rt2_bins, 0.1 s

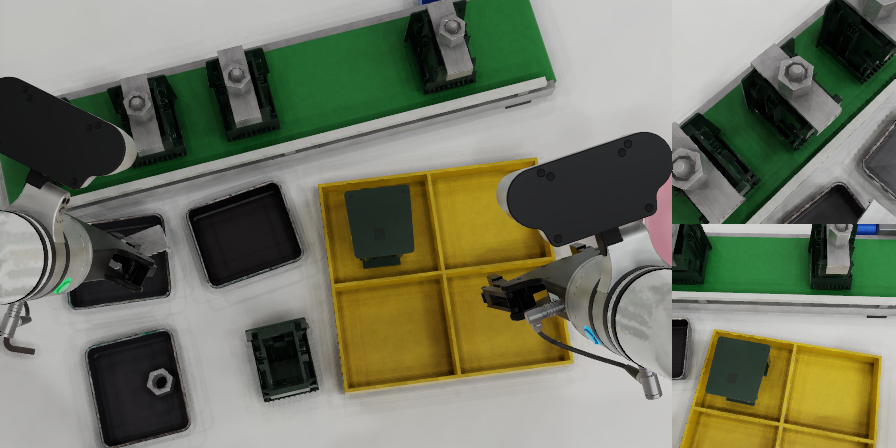R 291 -153 137, 33 4 -94, 14 -99 0, 61. L 395 162 79, 20 -18 -96, -66 -76 0, 8. Camera 166 35 950, 23 -5 -97, -22 -97 0

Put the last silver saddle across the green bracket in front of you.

0 128 128 128 128 128 128 0 123 123 131 128 127 142 255
